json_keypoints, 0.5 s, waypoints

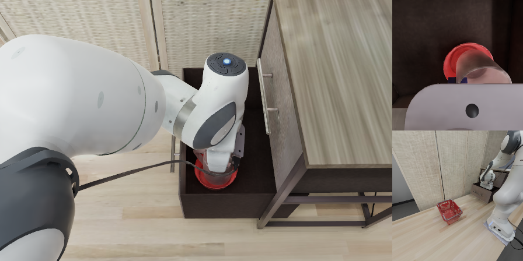R 369 -295 168, -3 -1 -100, -99 13 3, 5. Camera 1 -250 868, 51 2 -86, 1 -100 -2
{"arm": {"points": [372.2, -294.5, 288.4, 381.5, -296.9, 168.1, 356.3, -293.6, 168.8]}}

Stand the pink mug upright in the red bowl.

{"arm": {"points": [371.2, -296.7, 263.6, 381.4, -298.0, 143.6, 361.4, -295.6, 143.5]}}
